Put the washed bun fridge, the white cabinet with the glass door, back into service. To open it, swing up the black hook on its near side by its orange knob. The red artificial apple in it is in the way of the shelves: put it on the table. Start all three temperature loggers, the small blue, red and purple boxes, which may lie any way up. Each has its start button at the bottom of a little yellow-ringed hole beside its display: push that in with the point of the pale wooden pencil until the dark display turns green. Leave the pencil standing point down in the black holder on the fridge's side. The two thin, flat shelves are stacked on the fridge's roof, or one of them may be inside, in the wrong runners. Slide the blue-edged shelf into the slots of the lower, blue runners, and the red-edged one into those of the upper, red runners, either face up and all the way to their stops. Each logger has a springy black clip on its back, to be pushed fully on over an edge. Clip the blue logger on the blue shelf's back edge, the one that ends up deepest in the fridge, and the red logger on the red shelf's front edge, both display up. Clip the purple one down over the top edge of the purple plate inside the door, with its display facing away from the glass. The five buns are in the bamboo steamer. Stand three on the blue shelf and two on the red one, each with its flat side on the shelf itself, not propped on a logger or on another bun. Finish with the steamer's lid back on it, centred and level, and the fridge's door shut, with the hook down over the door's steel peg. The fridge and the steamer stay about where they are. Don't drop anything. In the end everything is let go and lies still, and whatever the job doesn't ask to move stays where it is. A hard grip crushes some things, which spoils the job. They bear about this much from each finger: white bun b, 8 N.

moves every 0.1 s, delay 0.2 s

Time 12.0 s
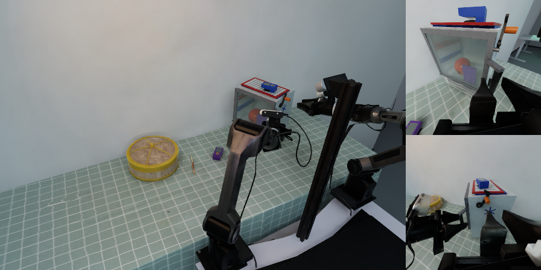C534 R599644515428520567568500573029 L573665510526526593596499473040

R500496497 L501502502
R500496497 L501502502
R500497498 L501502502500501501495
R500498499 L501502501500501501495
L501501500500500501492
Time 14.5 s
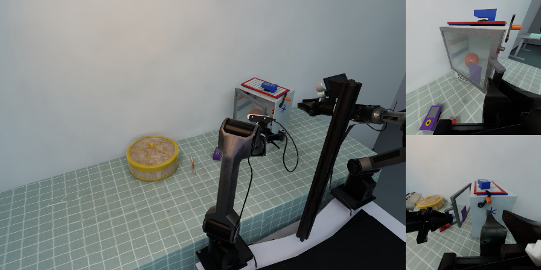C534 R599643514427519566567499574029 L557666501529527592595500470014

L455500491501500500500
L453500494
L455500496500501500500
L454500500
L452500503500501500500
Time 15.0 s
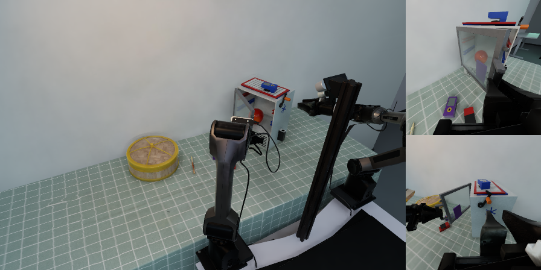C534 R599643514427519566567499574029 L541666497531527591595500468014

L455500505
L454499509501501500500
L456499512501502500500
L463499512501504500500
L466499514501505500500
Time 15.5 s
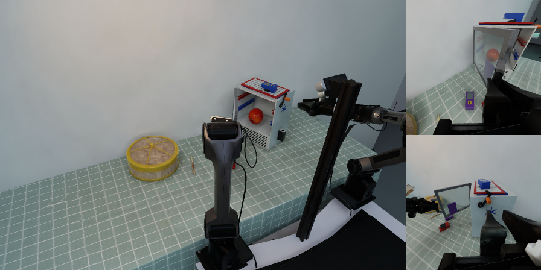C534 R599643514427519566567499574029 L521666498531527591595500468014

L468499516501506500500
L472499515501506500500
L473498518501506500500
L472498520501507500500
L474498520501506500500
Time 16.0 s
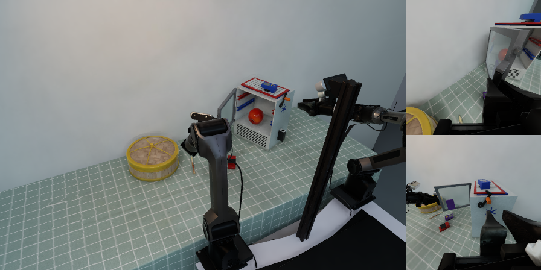C534 R599643514427519566567499574029 L505665505534527590593500464014

L479498521501507500500
L482498519500506500500
L486498518500506500500
L489498514500505500500
L495498509501504499500
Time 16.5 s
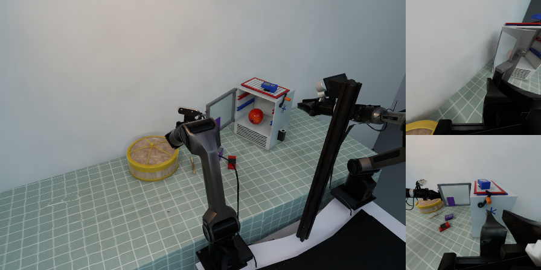C534 R599643514427519566567499574029 L494665514540527588591500459014

L497498507501503499500
L497498507501503499500
L497498507
L498498507
L498498506501503499500
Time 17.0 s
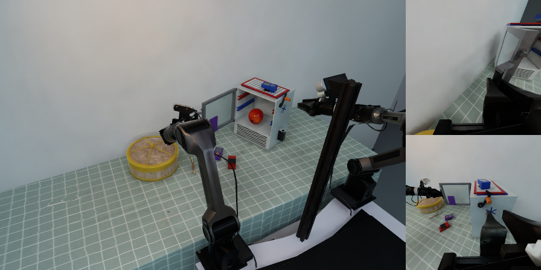C534 R599643514427519566567499574029 L490665518542527587590500456014

L498498506
L499498505
L499498504
L501498502
L502499501
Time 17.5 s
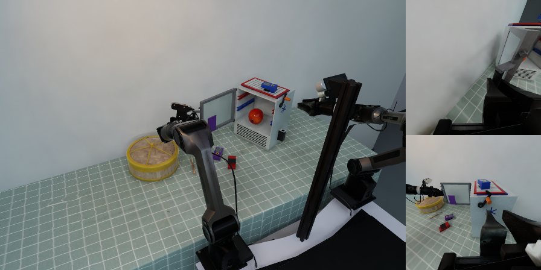C534 R599643514427519566567499574029 L488665521544526586589500455014

L503499500
L502498500
L503498500500502500517
L503499499500502500517
L503499499500501500510
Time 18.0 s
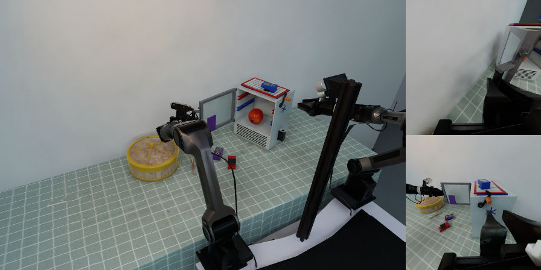C534 R599643514427519566567499574029 L488665522544526586589501454020

L502499499
hold
hold
hold
hold
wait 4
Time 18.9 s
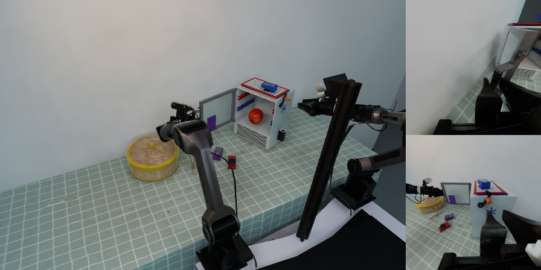C534 R599643514427519566567499574029 L489665521545527585589501454030

hold
hold
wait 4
L494497489
L488494477
L501499472499501498508
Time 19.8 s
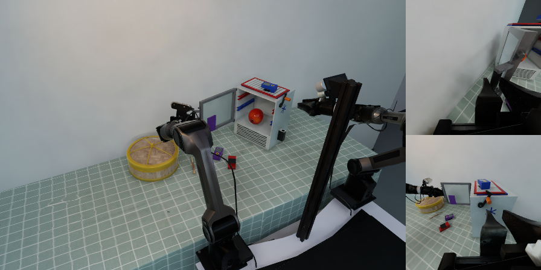C534 R599643514427519566567499574029 L489665521545527585589500454030

L517505472498501496508
L529511475497501496500
L535512479497501496511
L537512481497500496510
L536514482496500496505
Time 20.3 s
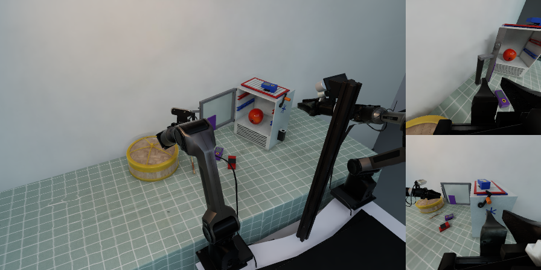C534 R599643514427519566567499574029 L494667509546528584589493454043

L525511488497499498500
L523513489497498499514
L526516488497497500514
L532519485496498500507
L524515489497498500500
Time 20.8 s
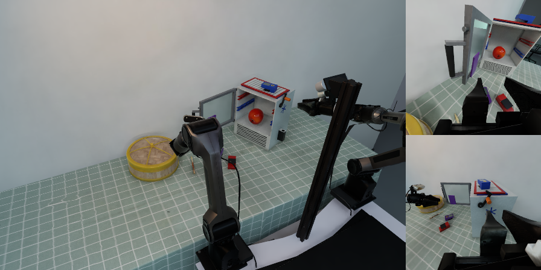C534 R599643514427519566567499574029 L507671502547529583588485455060

L524515496498498502522
L528517502498497503522
L535520504498497504510
L532517515500497505517
L527514527502497505517
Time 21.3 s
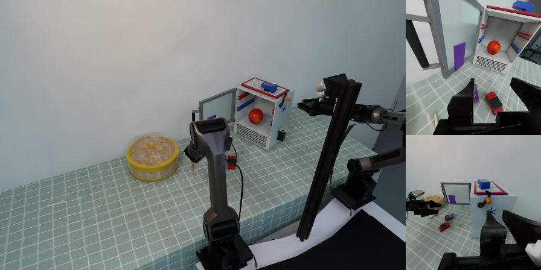C534 R599643514427519566567499574029 L521677500546531583589484457082

L523512535504497506509
L515508528503498505500
L515504529504498504500
L516503533505498503500
L519502537506499504500
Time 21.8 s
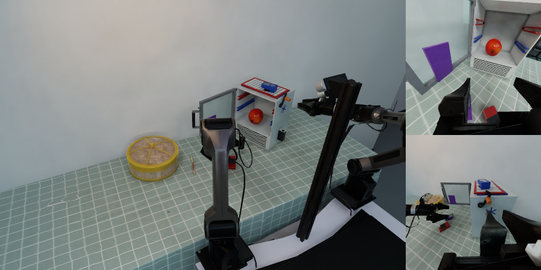C534 R599643514427519566567499574029 L530679509542530586591491459098

L515503530504499503500
L513503525503499503500
L512503522503499502500
L511503521503500502500
L510503518503500502500
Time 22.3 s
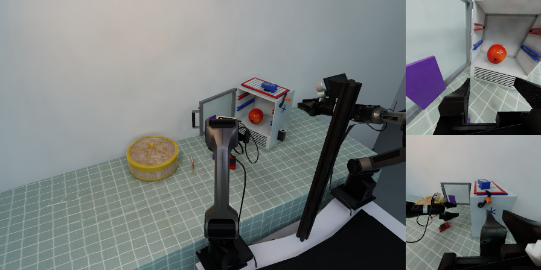C534 R599643514427519566567499574029 L537679521540524588592496460098

L508504515502500502500
L507504512
L507504511501500502500
L507504510
L506504510501500502500
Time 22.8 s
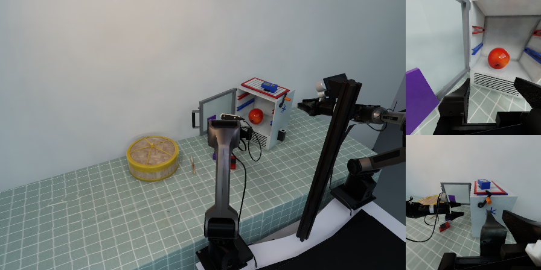C534 R599643514427519566567499574029 L540678527540521589592497460098

L506504510
L504504508
L503505505
L502505503
L502505502
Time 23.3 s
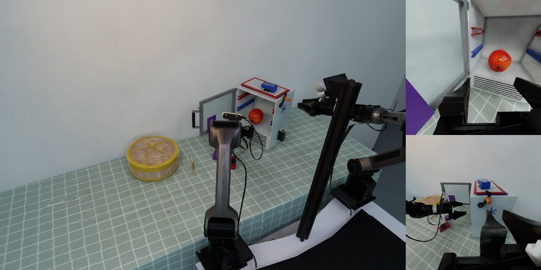C534 R599643514427519566567499574029 L541678529539520590592498460098

L502505502
L502505503
L502504502
L501503501
hold
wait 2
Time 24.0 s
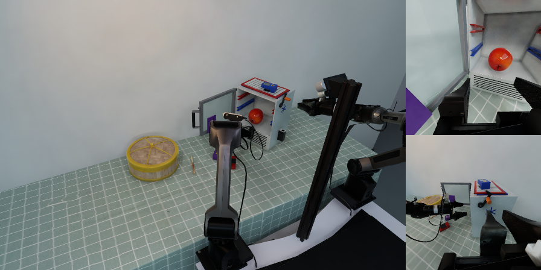C534 R599643514427519566567499574029 L542679530539521589592499460098

hold
L511498508501502500500
L522496515501504500500
L530495520500506500500
L534496520500507501500
L530498519499506501500
L526500517499504500500
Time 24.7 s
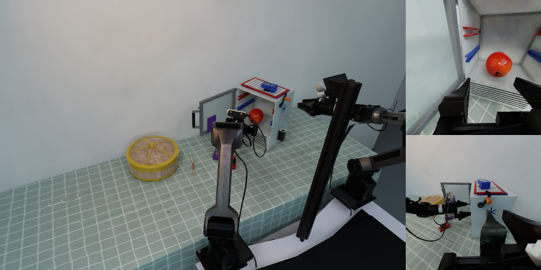C534 R599643514427519566567499574029 L550678536543520588590501456098

L516501511
L512502510
L511501510
L511501511
L508500507
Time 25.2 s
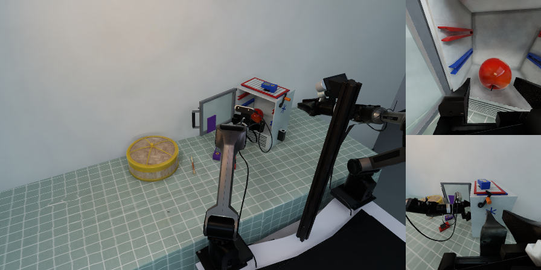C534 R599643514427519566567499574029 L557678542546520587588500453098

L507500505
L506500505
L507500505
L507501505
L507500505
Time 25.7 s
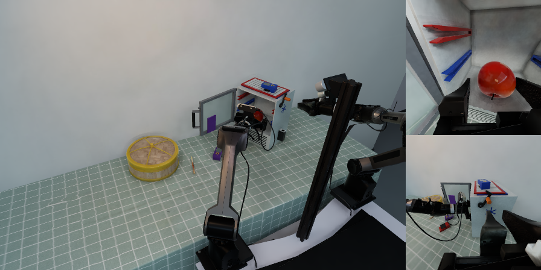C534 R599643514427519566567499574029 L560678546546520587588500453098

L505500504
L504500503
L503500501
L502500500
hold
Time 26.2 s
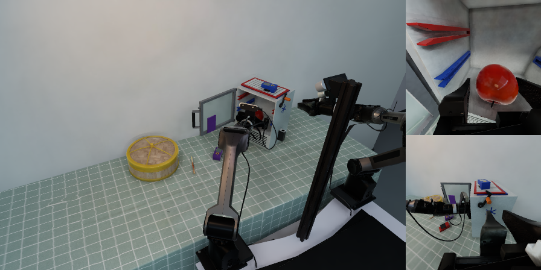C534 R599643514427519566567499574029 L562678547546520586588500453098

hold
L500500500500501500495
L500500500500501500495
L500500500500500500494
L499500500500500500494
L499500500500500500494
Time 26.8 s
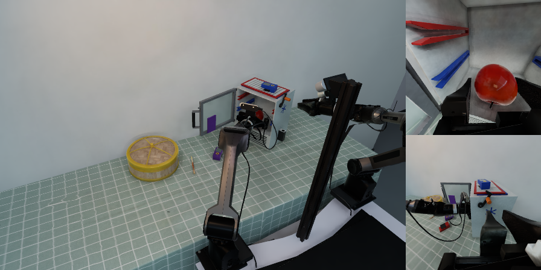C534 R599643514427519566567499574029 L563678547547521586588500452092

L499500500500500500494
L499499500500500500494
L499500500500500500494
L499500500500500500494
L499500500500500500494
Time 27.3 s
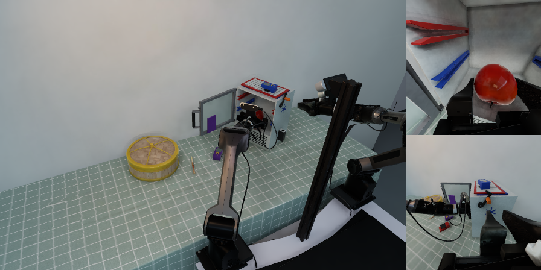C534 R599643514427519566567499574029 L563678547547521586588500452081

L499500500500500500494
L499499500500500500494
L500499500500500500494
L500500500500500500494
L500500500500500500495
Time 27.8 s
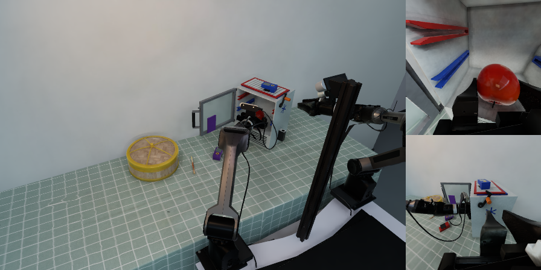C534 R599643514427519566567499574029 L563678547547521586588500452072

L500499500500500500495
L500499500500500500507
hold
hold
hold
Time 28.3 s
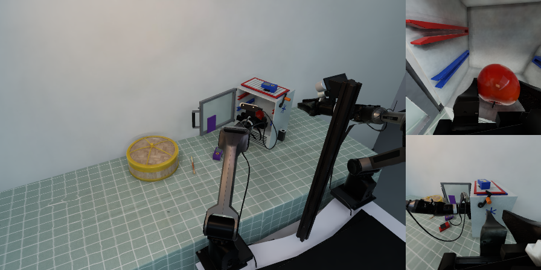C534 R599643514427519566567499574029 L563678547547521586588500452071

L494496496
L488492492
L480493482
L473494475501499500500
L480494480
L480493478
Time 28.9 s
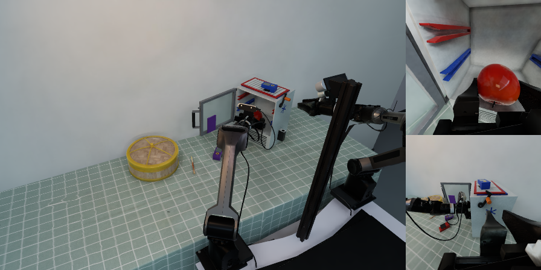C534 R599643514427519566567499574029 L557678542546523585588500452071

L476493475
L483493480
L480492479
L475492476
L479492478
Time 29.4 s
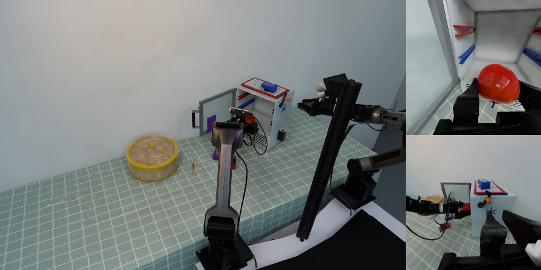C534 R599643514427519566567499574029 L548678533545524586588500453071

L475488481502497499500
L472484481502495499500
L467482479502493499500
L477484485503495499500
L474485485503494499500
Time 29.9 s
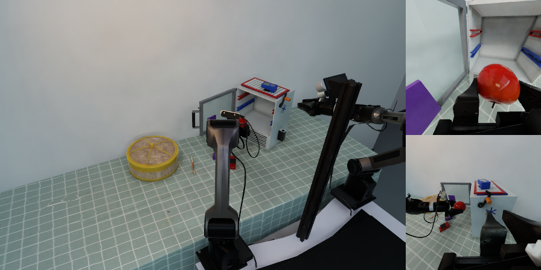C534 R599643514427519566567499574029 L537675524542524588590499457071

L470485483502493499500
L466483479502491499500
L474485485502493499500
L473487483502493498500
L471488480502492498500
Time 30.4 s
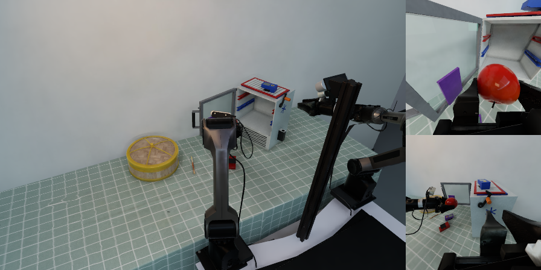C534 R599643514427519566567499574029 L525670517532524592594499467071

L467487475502491498500
L474489482502492499500
L474489481502492499500
L472490478502491499500
L468491473502490499500
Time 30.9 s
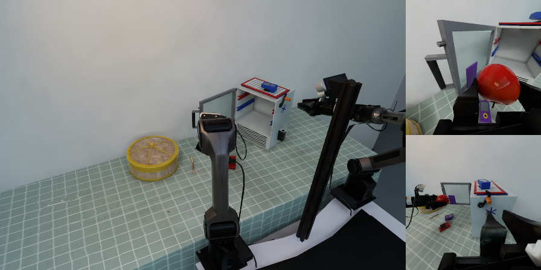C534 R599643514427519566567499574029 L513667509523523595597498477071

L474492479502492499500
L474492479502491499500
L473493476502490500500
L469493471502489500500
L475494478502491500500
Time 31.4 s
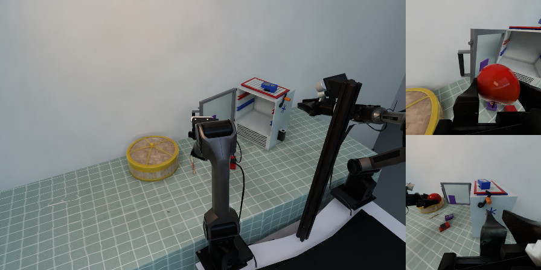C534 R599643514427519566567499574029 L502665499511524597599497489071

L475495478502491499500
L473496475502489499500
L469497471502488500500
L475497478502490500500
L475497478503490500500
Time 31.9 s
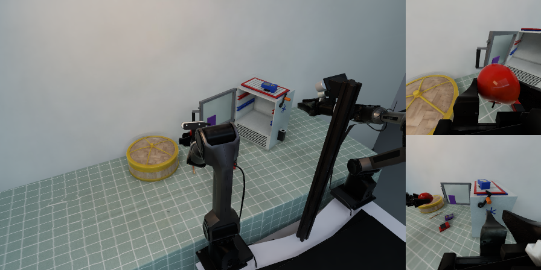C534 R599643514427519566567499574029 L490664489497524597600497504071

L472497476503488500500
L467498472502486500500
L474498478502489500500
L473499479502489500500
L470500478502487501500
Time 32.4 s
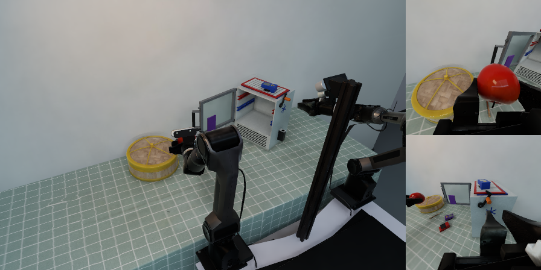C534 R599643514427519566567499574029 L479665479481524595598496520071

L464500474502485501500
L472499480502488501500
L471500482502488501500
L467500482502487501500
L461501480502485501500
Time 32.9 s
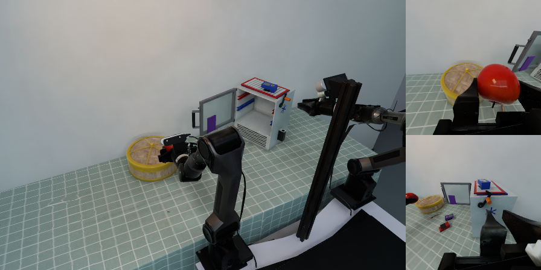C534 R599643514427519566567499574029 L467666471466524591593496536071

L469503485501489501500
L468505487501489501500
L464506488501488501500
L457505488501486501500
L466502492501489501500
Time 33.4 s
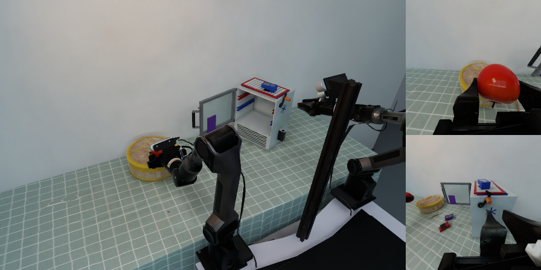C534 R599643514427519566567499574029 L454667464451523584586496551071

L466502493501490502500
L462505493501490502500
L456506492501488502500
L466504494501491502500
L466505495501491502500
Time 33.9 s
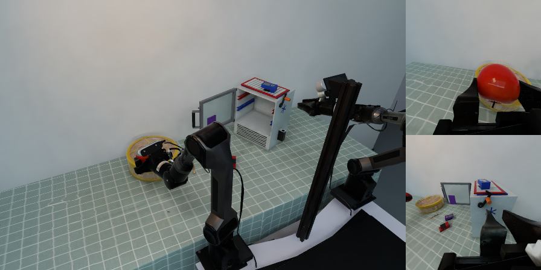C534 R599643514427519566567499574029 L439670460439524575577497564071

L462508496501491503500
L457510495501490503500
L467506495501492502500
L467508495501492502500
L464511496500492502500
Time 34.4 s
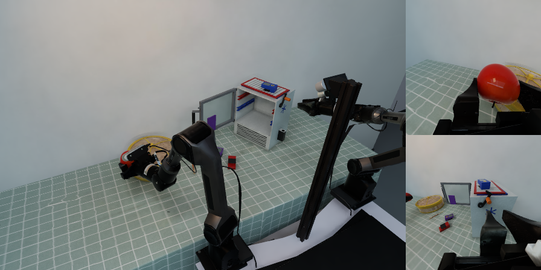C534 R599643514427519566567499574029 L425675459430523567569497572071

L459515495500491503500
L468511496500493502500
L469513495500493502500
L467516495500493503500
L462520494500492503500
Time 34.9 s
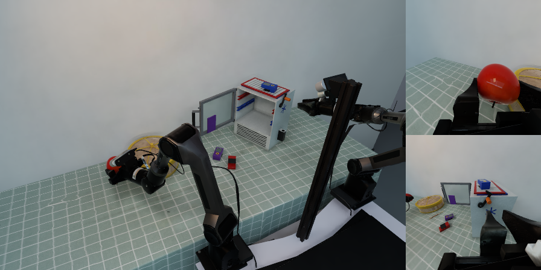C534 R599643514427519566567499574029 L412680457424523561562498578071

L471515495501494502500
L477518496501495502500
L482520497501496503500
L484522497500496503500
L489514497500497502500
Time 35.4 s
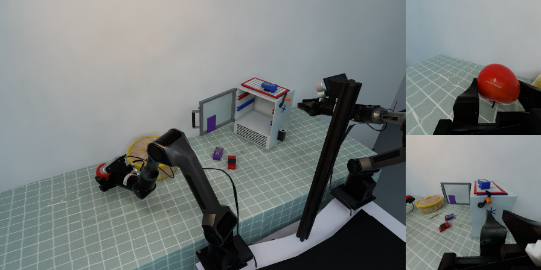C534 R599643514427519566567499574029 L401690456420523555556499583071

L493511498
L496510499
L497511500
L498510500
L498508501
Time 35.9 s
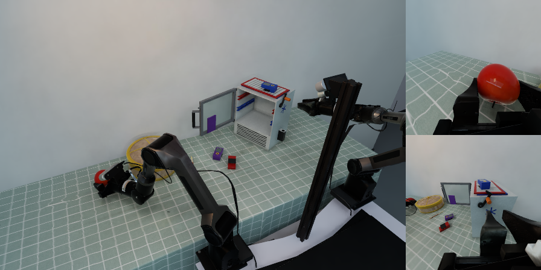C534 R599643514427519566567499574029 L399697456419524554555499584071

L498505501
L498504501
L498505500
L499507500
L500507500
